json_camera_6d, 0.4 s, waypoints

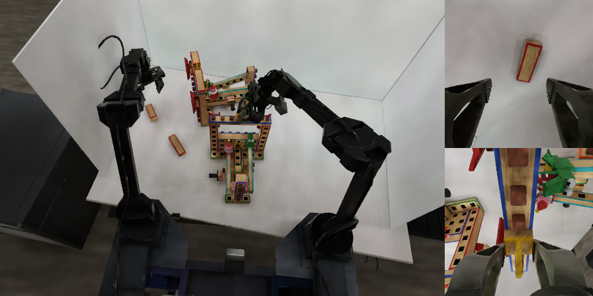R 61 -112 939, -48 43 76, -3 86 -51, 30. L -297 -223 1104, -3 46 89, -80 53 -29, 61. Camera 996, 1 -50 -87
{"right": {"position": [0.061, -0.112, 0.939], "rotation": [0.878, 0.268, 0.397, -0.032, 0.860, -0.509], "gripper": 0.030}, "left": {"position": [-0.297, -0.223, 1.104], "rotation": [0.602, 0.717, -0.352, -0.798, 0.526, -0.294], "gripper": 0.061}}

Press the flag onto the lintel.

{"right": {"position": [0.061, -0.106, 0.946], "rotation": [0.880, 0.281, 0.384, -0.039, 0.847, -0.530], "gripper": 0.000}, "left": {"position": [-0.319, -0.224, 1.124], "rotation": [0.549, 0.750, -0.368, -0.835, 0.478, -0.271], "gripper": 0.061}}
